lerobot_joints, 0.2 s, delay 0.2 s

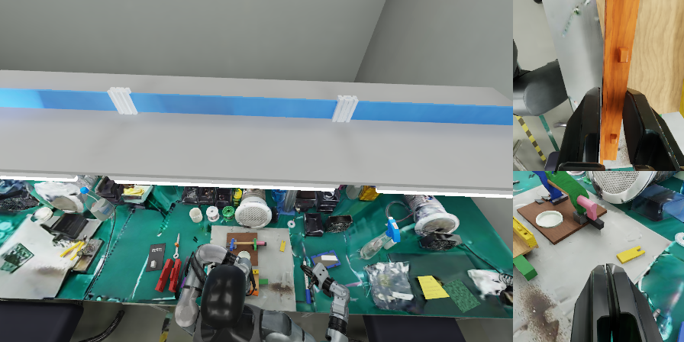R joints 17 -60 -29 1 48 -1 72, 221 -267 154, 60 71 -38, 77 -64 0, 0. L joints -110 15 -89 -12 44 -73 -44, 129 -19 76, 1 -1 -100, 99 -12 1, 15. Camera -48 -66 1090, 64 3 -76, 7 -100 2
{"right_j1.pos": 17.1, "right_j2.pos": -60.2, "right_j3.pos": -29.3, "right_j4.pos": 1.5, "right_j5.pos": 48.4, "right_j6.pos": -0.5, "right_j7.pos": 71.6, "right_grip.pos": 0, "left_j1.pos": -110.2, "left_j2.pos": 14.9, "left_j3.pos": -88.9, "left_j4.pos": -12.2, "left_j5.pos": 44.0, "left_j6.pos": -72.9, "left_j7.pos": -44.0, "left_grip.pos": 18}

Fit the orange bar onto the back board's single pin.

{"right_j1.pos": 17.1, "right_j2.pos": -60.2, "right_j3.pos": -29.3, "right_j4.pos": 1.5, "right_j5.pos": 48.4, "right_j6.pos": -0.5, "right_j7.pos": 71.6, "right_grip.pos": 0, "left_j1.pos": -109.3, "left_j2.pos": 14.3, "left_j3.pos": -89.0, "left_j4.pos": -11.8, "left_j5.pos": 45.3, "left_j6.pos": -72.8, "left_j7.pos": -44.1, "left_grip.pos": 0}
